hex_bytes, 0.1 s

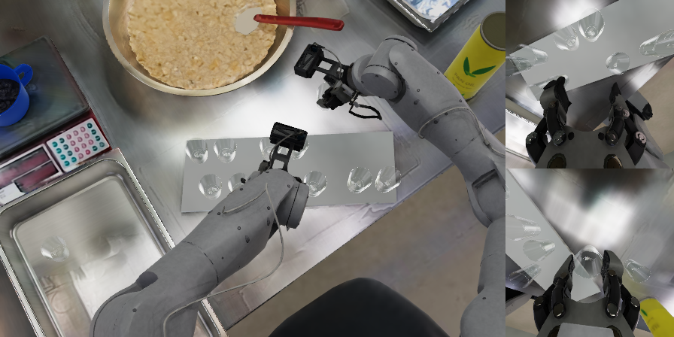R 169 1082 530, -37 91 21, 50 0 87, 51. L 66 1061 316, 11 91 40, 95 2 -30, 75. Camera 1194, 0 95 31, 100 0 0

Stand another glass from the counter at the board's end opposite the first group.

7C67D17EB800800800EB17AC7717CE8067F77E4600
